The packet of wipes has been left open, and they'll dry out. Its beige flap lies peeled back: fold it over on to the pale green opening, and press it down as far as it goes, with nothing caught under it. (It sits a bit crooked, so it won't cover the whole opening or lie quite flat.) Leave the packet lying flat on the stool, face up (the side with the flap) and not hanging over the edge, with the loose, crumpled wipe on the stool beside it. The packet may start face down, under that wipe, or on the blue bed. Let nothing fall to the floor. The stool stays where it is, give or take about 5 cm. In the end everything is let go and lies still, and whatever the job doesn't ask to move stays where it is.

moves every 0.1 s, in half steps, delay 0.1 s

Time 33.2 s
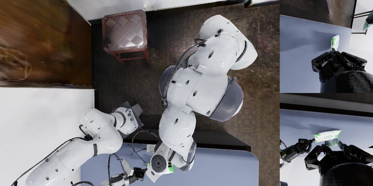C599 R510695127505583444600500509053e532585256 L482714096575566496566425496001e403576153

R499488554 L480444497
R500492546502504500490 L476458497500508498500
R499492552502504500490 L460460495500514500500
R492488576504506501490 L444448495500516500500
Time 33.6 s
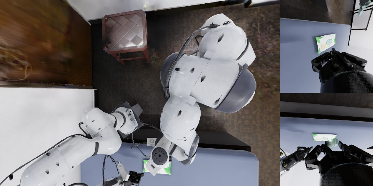C599 R510694137504584445600500507053e532579262 L476706094574567492566425492000e406568162

R495486554 L468458500500508498500
R498490546502502498490 L469470502500508500500
R497492554502504498490 L456470500500512500500
R488488575 L437460502500514500500
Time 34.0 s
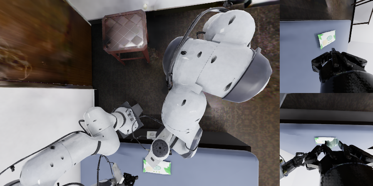C599 R508691151502585448600499503053e534572271 L465698093571568484566427485000e413560172

R495488552502504500490 L463468503500508498500
R498490546502504500490 L464478509500506498500
R493490554502504500490 L452480512500510498500
R486486575504506501490 L431472515500512498500
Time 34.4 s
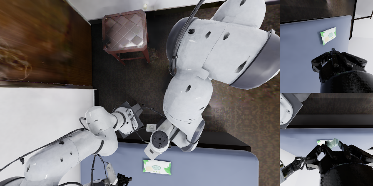C599 R507689163500586449600500500053e536567278 L453693094569569478565427479000e421556179

R491490551 L460478511500506500500
R496490544502502498490 L466482514502506500500
R491488553502504498490 L453482518502510498500
R480488576504506501490 L434478525500510498500
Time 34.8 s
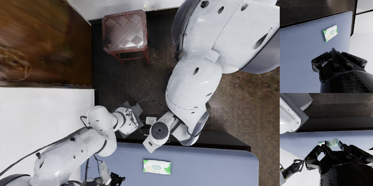C599 R504687175499587451600499497053e539562286 L443689096566570474565429474000e430553184

R489490549 L459484517498506498500
R492490541502504500490 L465488520500506500500
R483490552504506499490 L454484526502508500500
R477490569506506499490 L441480532500510498500
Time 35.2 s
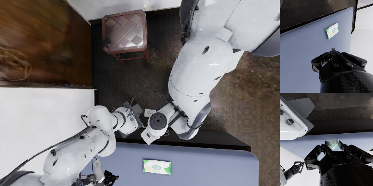C599 R501686187497589454600500493053e543559293 L431686100563571469564429469000e436553186

R486490547 L460486525500506498500
R490490533500504500490 L473492521500504498500e520502501
R490494533 L475490521502504498500
R487494535502504500490 L473490521502504498500
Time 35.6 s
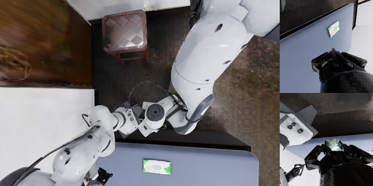C599 R498684196496589455600500490053e547557299 L423684104562571465562429466000e441552188

R491494525 L481494518500504498500
R494494517 L488494515
R494496513500502500490 L490494513500502498500
R494496513 L491494509
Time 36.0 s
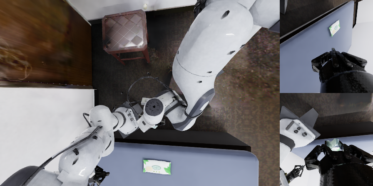C599 R496684201495590456599500489053e549556302 L419683107560571463561429464000e443553188

R494496511 L492496511
R494496511502502500490 L492496513502500498500
R494496511 L490494511502502498500
R495496505e501500510 L497496510
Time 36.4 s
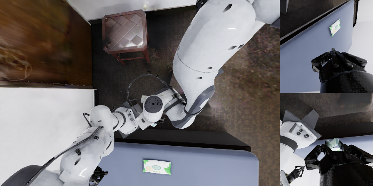C599 R495683204495590457599500488053e549555303 L416682108559571463561430462000e444553188

R498498502e495502509 L501498506
L503500504
R498496498 L504500503
R498496498 L504500503
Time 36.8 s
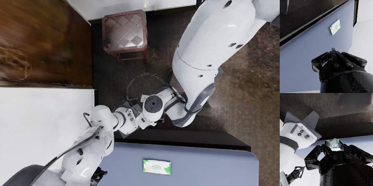C599 R495683204495590457599500487053e549555304 L416682108559571463560430462000e445553189

R496496497 L504500503
hold
hold
hold
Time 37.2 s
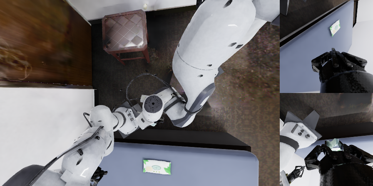C599 R495683204494590457599500487053e549555304 L416682109560571463560429462000e444553188

hold
hold
R514508474 L517510496498496498514
R525516447496500499490 L532518490498492498507
R532520430 L538526485499490496500
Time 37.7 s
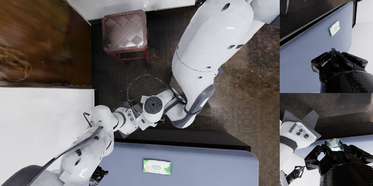C599 R498684198496590456599499488053e548556301 L420684108563570465560428465012e442553188

R516514460 L524516487498494498495
R513514461498500502490 L524516489498494498506
R517516452 L529520492498492498506
R533520432496498501490 L540526487499490496505
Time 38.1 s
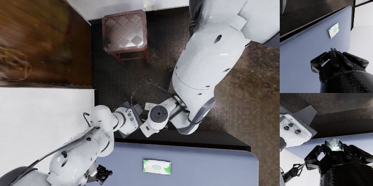C599 R502687190495589455599499488053e546558294 L425687106566568468560427468011e436552187

R518510454 L523518491498494498500
R512512459 L521516491498494498507
R517516450498500500490 L530520490500492498507
R532518430494500499490 L540528485501490496506
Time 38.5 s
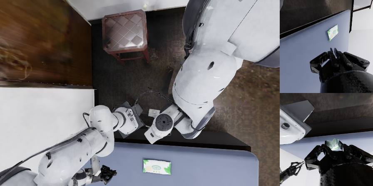C599 R507691180495588453599500489053e543560286 L431690104569566471560425473017e427553185

R518512456 L521520491498494498500
R511512461498500502490 L521518493498494498506
R519512448 L531520492500492498507
R532516428496498501490 L542526487500490498506
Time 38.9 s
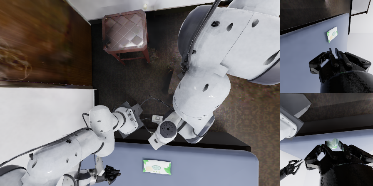C599 R513694168496587451599499490053e542564276 L439695102573564475559423478027e415556182

R519512452 L524520489500494498500
R510512459 L521518493498494498506
R517512450496500501490 L527520492498492498506
R536516428 L540528489501490496500
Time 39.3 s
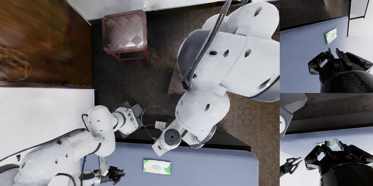C599 R518697157496586450600500491053e543568267 L445699100576561479559421482033e406560179

R518514454 L525520491500494498500
R510510457498502502490 L521520491500494498507
R519508448496500501490 L527522494498490498507
R533518432 L540530491501488496505
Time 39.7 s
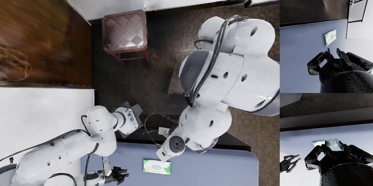C599 R523701147496585448600500492053e545573258 L452702098579559483558420486040e399565174

R519512452 L523524493
R512508455496500499490 L519522494500494498506
R519510448 L525524495498492498506
R531518432496500499490 L537534493499490496500
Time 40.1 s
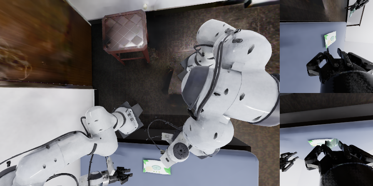C599 R528704137497584446600499492053e548578251 L457707096581557488556418490046e393571169

R523512451 L523526495500494498500
R516508454496500501490 L515520496500496500500
R515510450 L517518496500496500500
R527518431496500501490 L527526498500494498500
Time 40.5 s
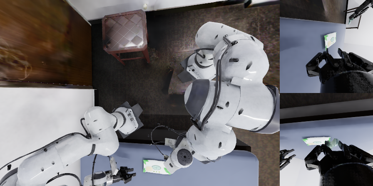C599 R532707126496583445600500493053e552585244 L462711095583556490555417493046e390576163

R523512449 L516522498
R516512454496500499490 L512520500500496500500
R511516449 L516520500500494500500
R521526432496498499490 L526528500500492498500
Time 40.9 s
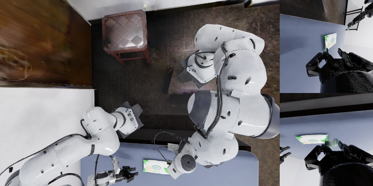C599 R537711116497582443600500493053e556592237 L466714095584554493554416495046e389581159

R519516450 L516524498
R512518455496500501490 L512520500500496500500
R507520448496500499490 L514522502500496500500
R517532436494498499490 L522528499500494498500
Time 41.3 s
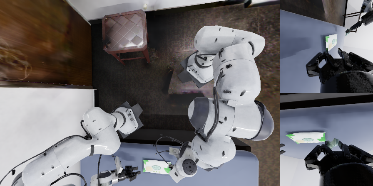C599 R541716106497581441600500495053e559602232 L470718094585553496553415497046e388586155

R513524451 L516524500
R503516464496500501490 L504510501
R503510466 L497502504
R507516467496498499490 L497500504
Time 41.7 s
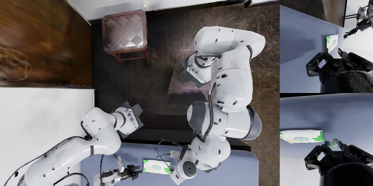C599 R543721097497580439600500496053e560612228 L472721094585552497552415498046e387589152

R504516472e495538491 L499502504
R499508480 L499502504
R498502482 L499502504
R502502482
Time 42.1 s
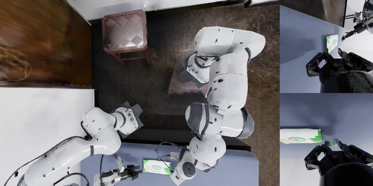C599 R544725093498579438600500497053e561618226 L472721094585552497552415498046e387589153

R502504484
R500506486496500499490
R500504486
R500500488
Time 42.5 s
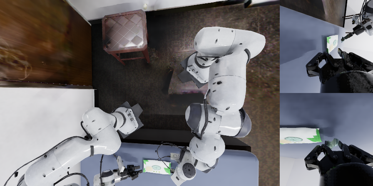C599 R545727091498578438600500497053e561622225 L472721094585553498553415498046e388589153

R499496492
R501494496
R500496498
R498496498
